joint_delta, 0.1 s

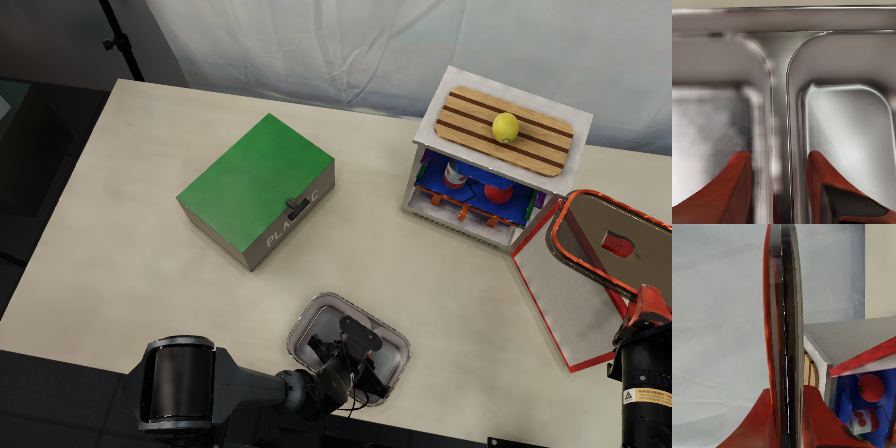R joints 8 31 -43 -20 32 110, 219 -327 375, 96 -17 -22, -22 3 -98, 14. L joints -80 99 -36 66 26 -112, 155 21 29, 47 -23 -85, -43 -90 1, 29. Camera -19 33 970, 42 7 -90, 17 -99 0

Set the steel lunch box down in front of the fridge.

R500500500500500500486 L496487499487509508501
